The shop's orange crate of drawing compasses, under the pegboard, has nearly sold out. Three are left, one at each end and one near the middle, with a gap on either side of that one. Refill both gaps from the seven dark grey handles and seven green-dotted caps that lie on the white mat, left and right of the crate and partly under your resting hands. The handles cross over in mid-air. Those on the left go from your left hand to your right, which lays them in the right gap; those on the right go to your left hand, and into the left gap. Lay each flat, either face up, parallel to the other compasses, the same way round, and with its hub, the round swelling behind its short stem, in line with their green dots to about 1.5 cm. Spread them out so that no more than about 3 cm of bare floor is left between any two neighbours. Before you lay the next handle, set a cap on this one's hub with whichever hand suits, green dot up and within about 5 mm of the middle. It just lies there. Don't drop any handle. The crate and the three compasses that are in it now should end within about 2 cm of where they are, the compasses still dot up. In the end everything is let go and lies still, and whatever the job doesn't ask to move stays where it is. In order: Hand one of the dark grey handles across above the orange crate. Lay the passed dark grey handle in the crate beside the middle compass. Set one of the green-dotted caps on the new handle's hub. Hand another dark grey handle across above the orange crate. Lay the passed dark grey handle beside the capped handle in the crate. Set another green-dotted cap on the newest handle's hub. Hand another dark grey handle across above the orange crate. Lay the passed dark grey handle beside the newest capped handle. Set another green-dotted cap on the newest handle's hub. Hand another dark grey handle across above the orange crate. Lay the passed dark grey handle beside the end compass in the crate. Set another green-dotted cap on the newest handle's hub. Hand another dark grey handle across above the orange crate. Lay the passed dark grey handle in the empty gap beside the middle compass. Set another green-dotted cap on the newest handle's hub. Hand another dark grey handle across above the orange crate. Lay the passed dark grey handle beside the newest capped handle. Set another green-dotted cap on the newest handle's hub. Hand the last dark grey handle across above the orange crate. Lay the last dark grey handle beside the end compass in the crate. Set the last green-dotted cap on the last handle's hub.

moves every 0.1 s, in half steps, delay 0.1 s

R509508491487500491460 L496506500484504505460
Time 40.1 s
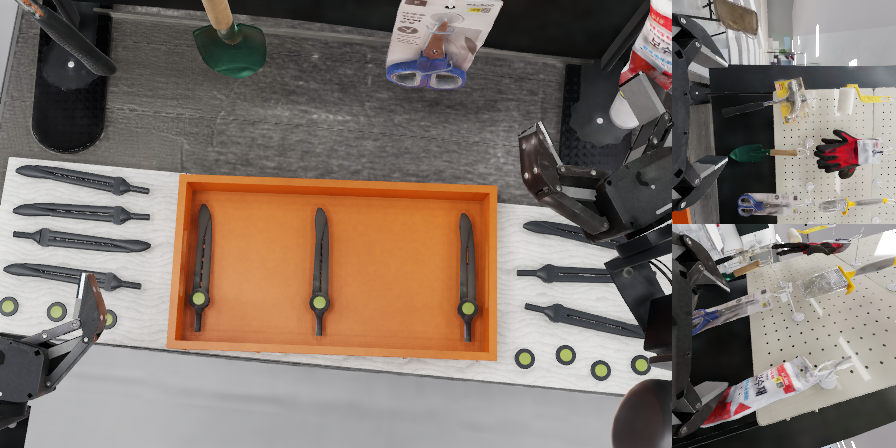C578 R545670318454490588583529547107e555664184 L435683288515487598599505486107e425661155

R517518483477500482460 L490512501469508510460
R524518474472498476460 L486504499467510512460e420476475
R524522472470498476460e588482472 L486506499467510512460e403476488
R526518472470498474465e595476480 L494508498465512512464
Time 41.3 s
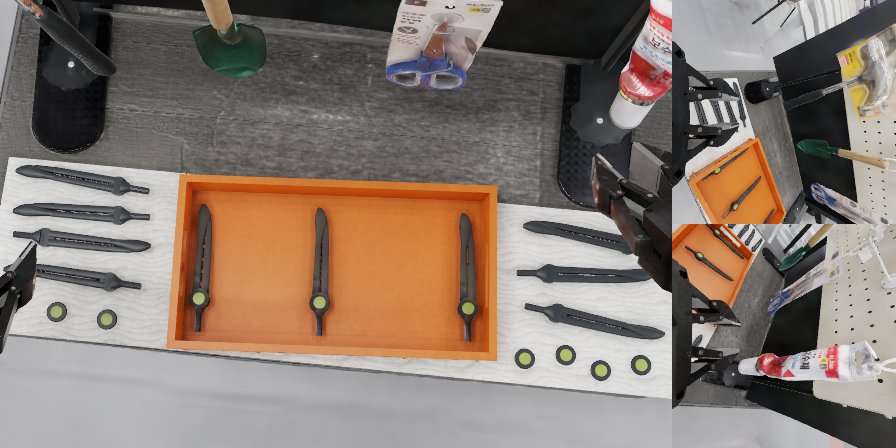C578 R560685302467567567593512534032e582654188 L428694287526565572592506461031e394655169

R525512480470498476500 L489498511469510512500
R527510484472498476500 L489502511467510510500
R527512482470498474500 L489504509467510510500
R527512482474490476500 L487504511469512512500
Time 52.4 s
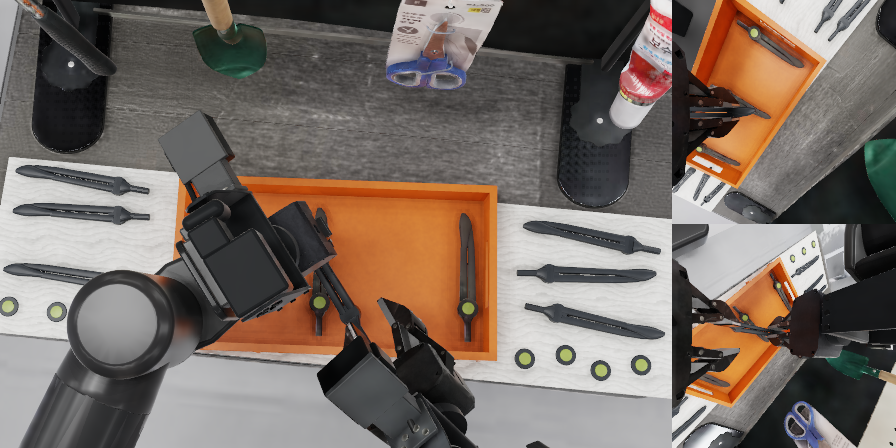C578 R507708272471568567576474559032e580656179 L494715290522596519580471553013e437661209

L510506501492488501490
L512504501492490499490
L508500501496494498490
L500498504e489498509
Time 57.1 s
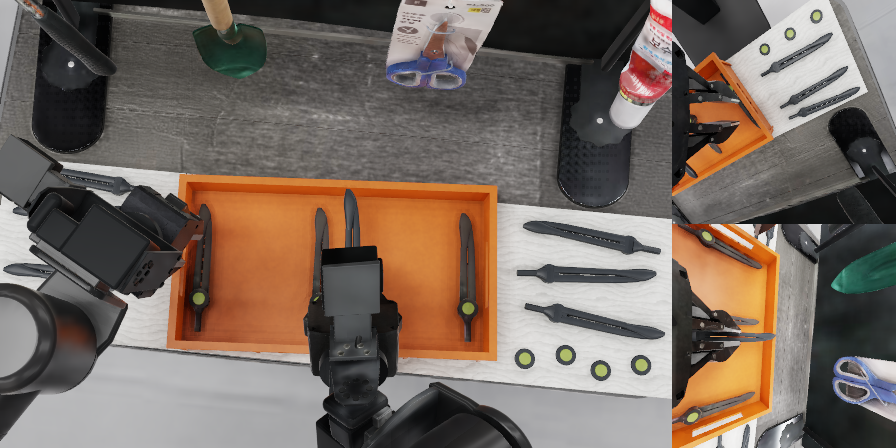C578 R503722287501570571600499500013e552664182 L461716291512598517553479582025e404654213

R498504502500506504490e515496519 L486502497498496500500
R500504500e521496517 L494502496
R506504502 L498504494
L500504494
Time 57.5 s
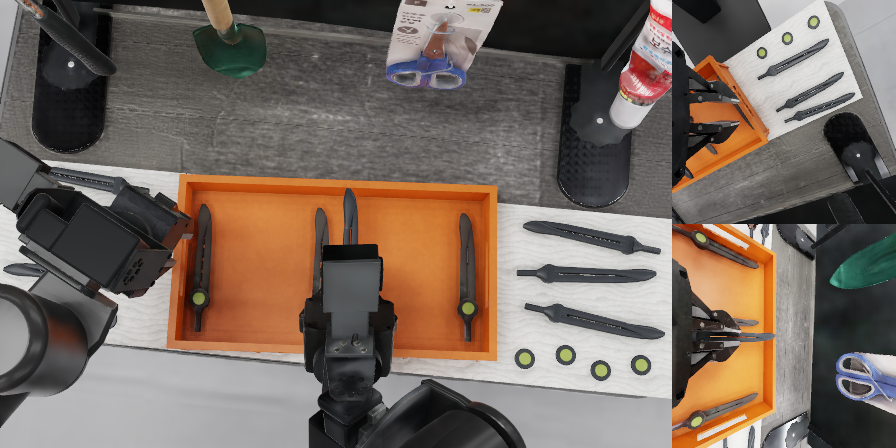C578 R502722288502570571600501497013e553664184 L459716292511598518552479583025e402653213

L500504494
L500502496
L500502496
hold
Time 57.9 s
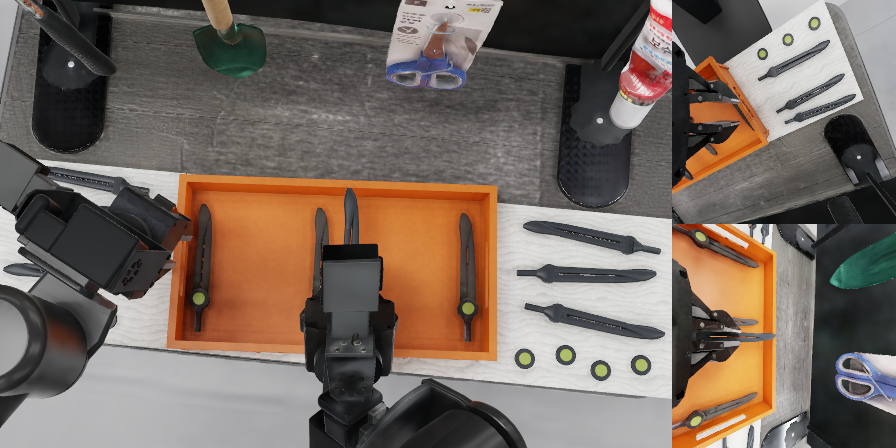C578 R503722288502570571600500497013e553664184 L459717291511598517552480583025e402653213

hold
hold
hold
R500516498 L486502499500496500500
R500532498 L472504498500492500500
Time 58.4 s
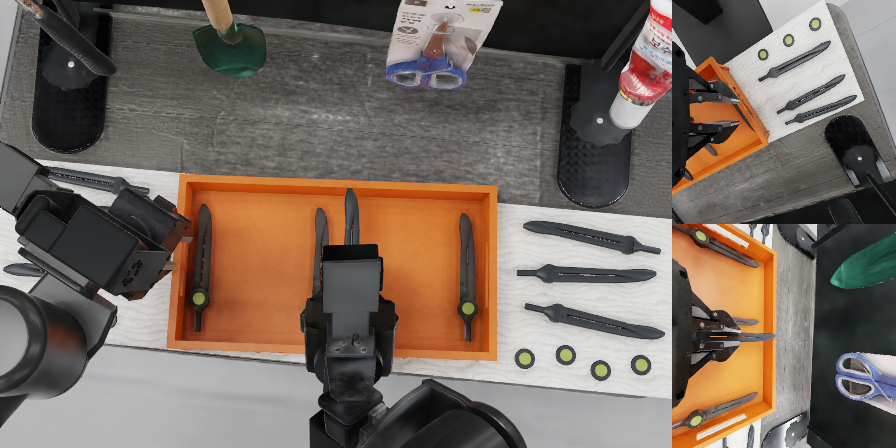C578 R503723288502570571600500497013e553664184 L458717291512598517551479583025e401653213

R498540496 L454508495498486502500
R496536496e507496520 L445510494496484502500
R496528498e512494523 L439510492496482502500
R504524502 L435510492496482502500e465486488
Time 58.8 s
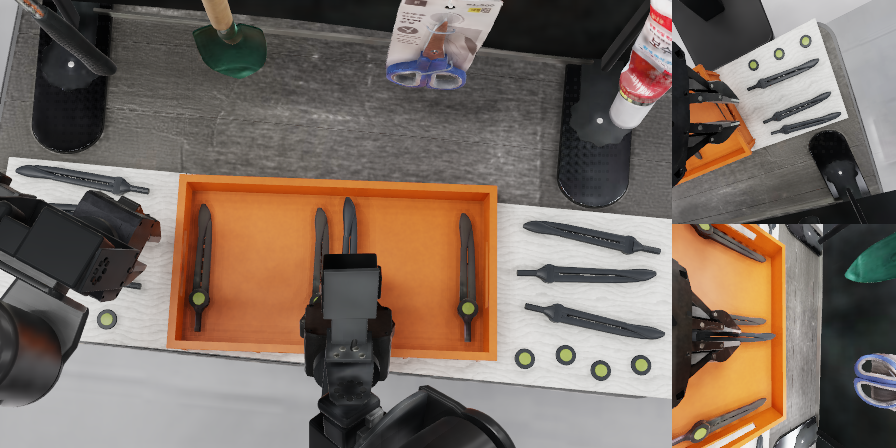C578 R502730287502570571600501497013e553664186 L448718291508598517542481589025e397652210

R502514502 L433512492496482502500e465484488
R498510500 L431510495498482504500
R496502500e509496517 L435510492498482502500
R496500500e513494519 L435512490496482500500
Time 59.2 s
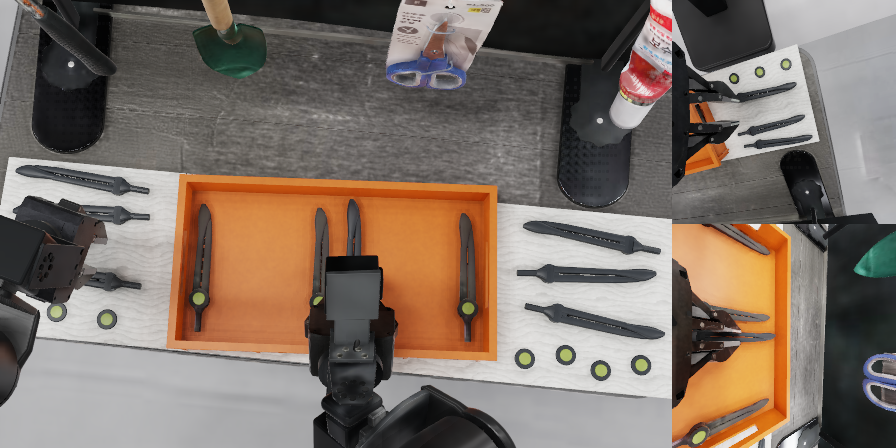C578 R502733287502571571600501496013e554663187 L435720290505599516530483594025e392650208

R502500502500498498514 L435516492496480502500
R502500502500500498509 L435520494496480502500
R500500500498500500506 L447522494496484502500e484490495
L454520495498486502500e484490497
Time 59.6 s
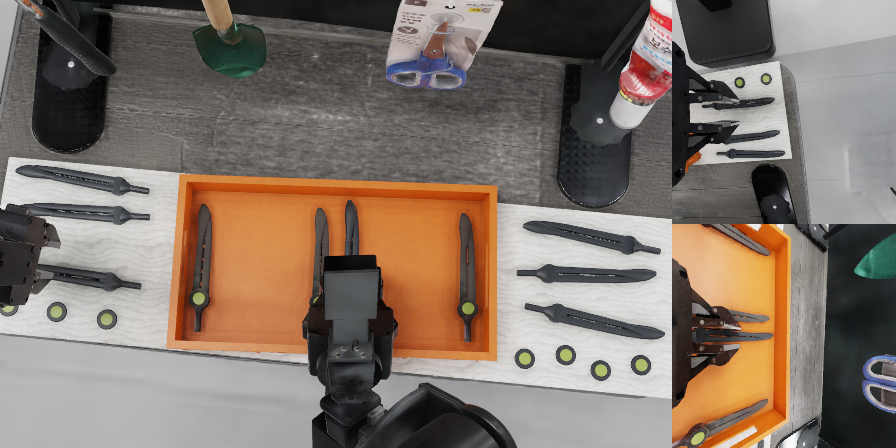C578 R503733287502571571600500497021e556662189 L423723289503599515518485597025e389649205

R498492500e517494515 L476512496498494502500
R498482500e521492517 L490506497
R502464504502498498510 L498502496
R502454504500498498510 L498502498
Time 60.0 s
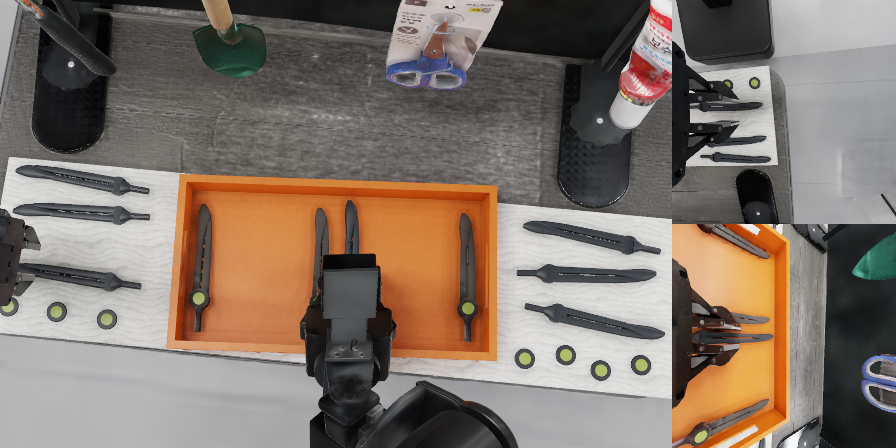C578 R502729287502571570600500497023e559661192 L421724288501599514516486598025e387648205

R508446499490486495508
R516440499481476491500
R542446499483472489500
R556460492483472487500 Le490490507
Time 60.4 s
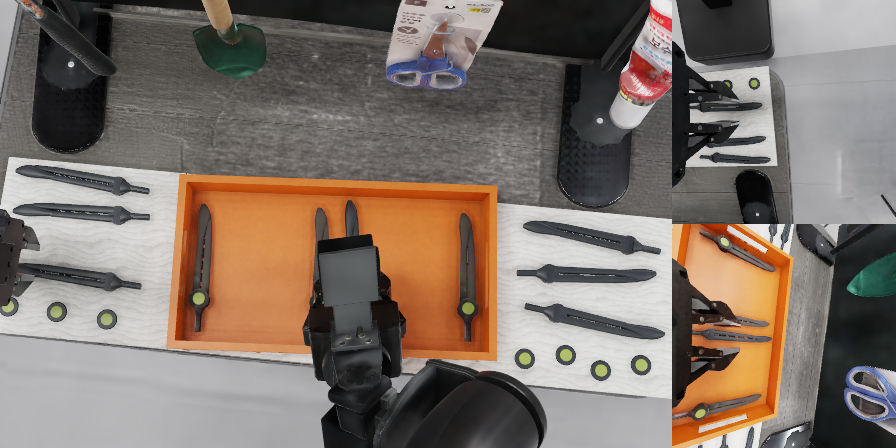C578 R504720284495579561599496512031e567658196 L420724288501599514516486598025e387648205

R567482483479472485500 Le490488507
R567488485479472487500
R569492485481474487500
R569492485481474487500
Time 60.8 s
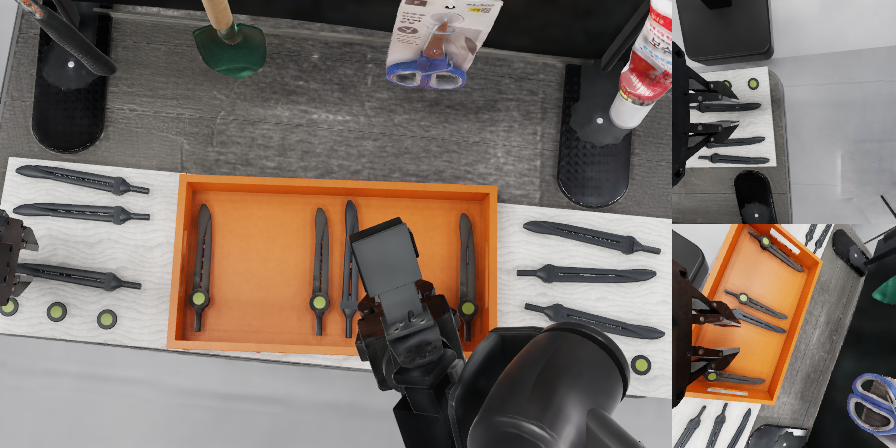C578 R517719279492589545594491534031e577651202 L420724288501599514516486598025e387647206

R567492481479472487500
R567494481479472487500
R567496481479472487500
R569496481479472487500
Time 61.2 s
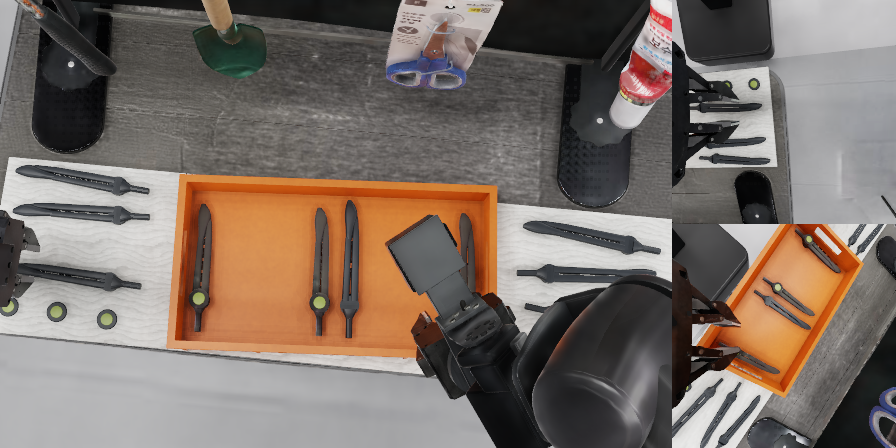C578 R528719273490596528584493554031e585643208 L420724288501599514516486598025e386646206

R569498481479472485500
R565498484481474485500e531438542 Le492490507
R542498493489484491500e524448532 Le490490507
R540502499491486493500
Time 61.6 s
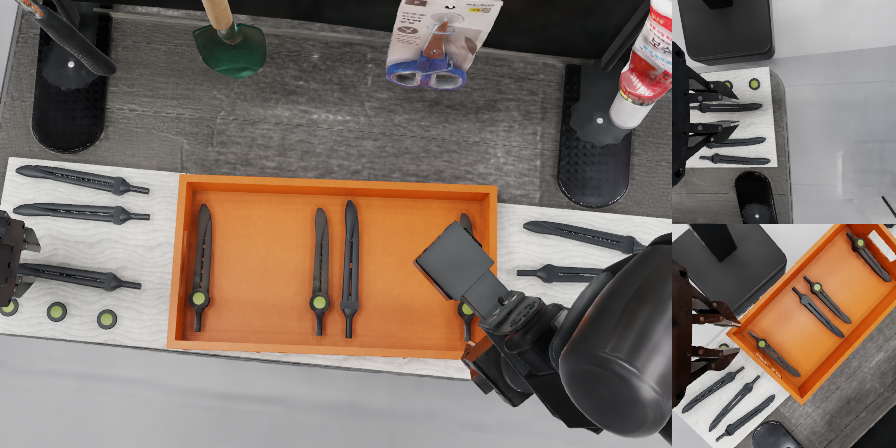C578 R539719268494599514573495568031e590634214 L420724288501599514516486598025e386646207

R534510494489486493500
R534512492489486493500
R526510492492488495500
R518504499496494494500
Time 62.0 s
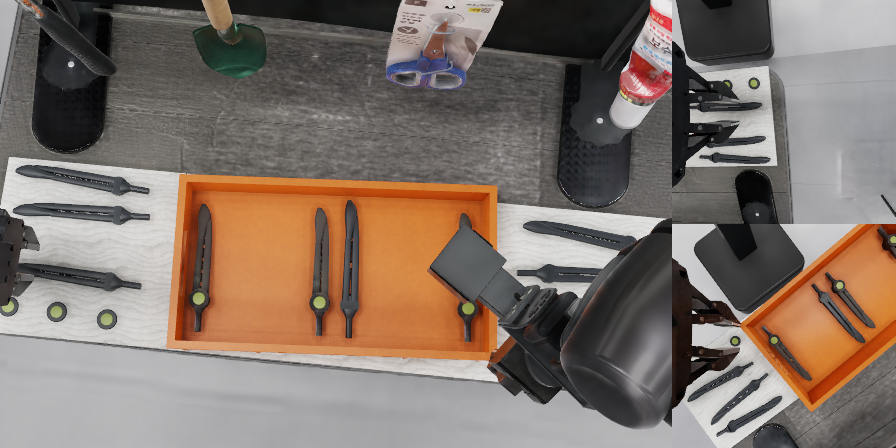C578 R544722266497600506565498576031e591629218 L420724288501599514516486598025e386645207

R512506499496496496500e501478518
R510508497496494498500e501476518
R516506499496494496500
R516506499496494496500
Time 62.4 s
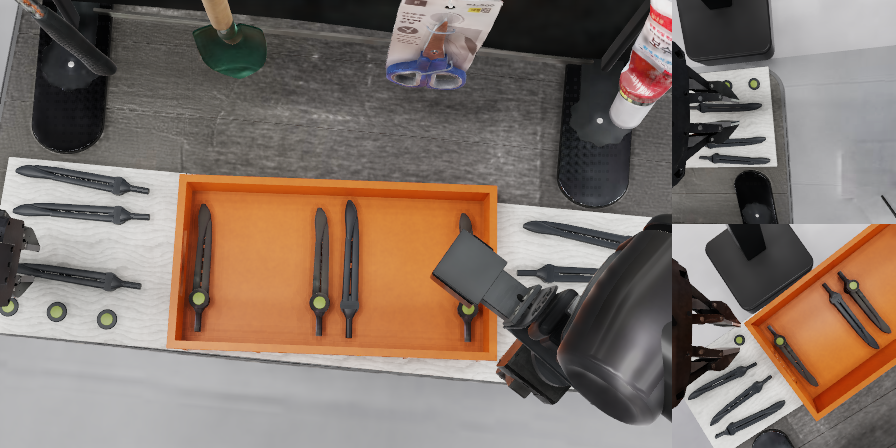C578 R546724266498600503563499578031e591626220 L420724288501599514516486598025e385645207

R514508497496494496500
R508506497496494496500 Le492492505
R504502500 Le492492505
hold
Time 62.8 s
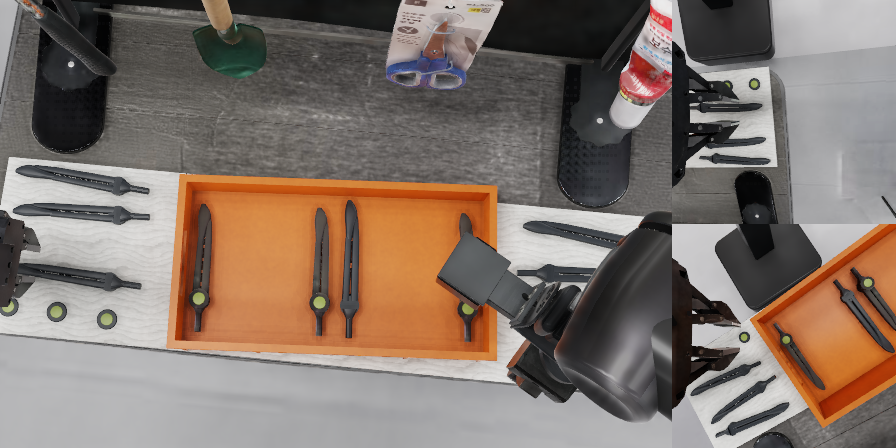C578 R548725265500600500560500580031e591625222 L420724288501599514516486598025e385645208

hold
hold
hold
L502510496494500500500
L500518498488498501500
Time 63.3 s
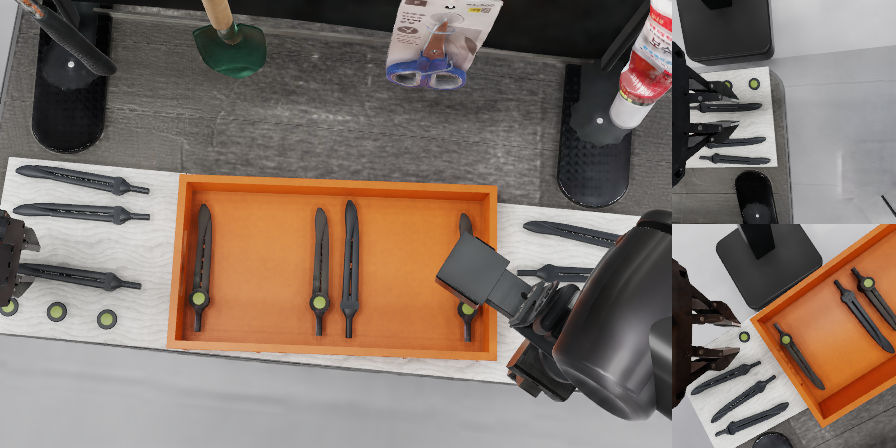C578 R548725265500600500560500580031e590625222 L421725288501599512516488598025e386645209

R500520500 L500526498486496501500
R500538500 L500528500486498501500
R500544494 L502530500488498501500
R498542494 L500530502490498501500
